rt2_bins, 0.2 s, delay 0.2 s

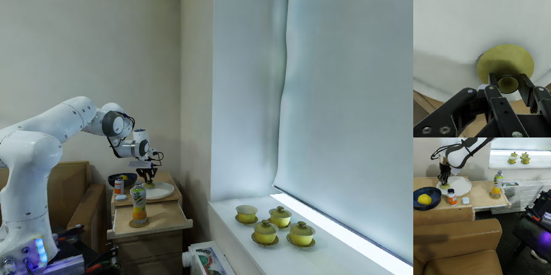R 736 377 92, 24 12 -96, -46 89 0, 28. Camera -204 -847 558, 77 62 -13, 62 -78 -1

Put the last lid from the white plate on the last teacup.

0 123 83 136 128 128 115 255
